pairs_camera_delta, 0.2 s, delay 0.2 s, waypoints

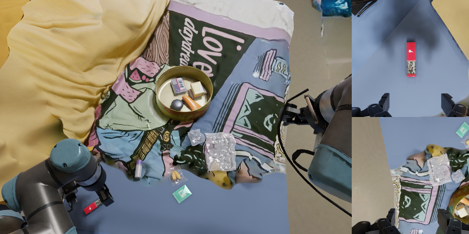R 306 20 597, 9 21 97, -95 -27 15, 68. L -240 239 818, 0 50 86, -56 -72 42, 81. Camera 914, 0 -50 -86

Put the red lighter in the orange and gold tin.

R: position x=+0 y=+0 z=+0 rotation rx=-0.1 ry=-0.2 rz=+0.1 grip=+1 | L: position x=-46 y=+53 z=+15 rotation rx=-0.1 ry=-0.3 rz=-0.6 grip=+1
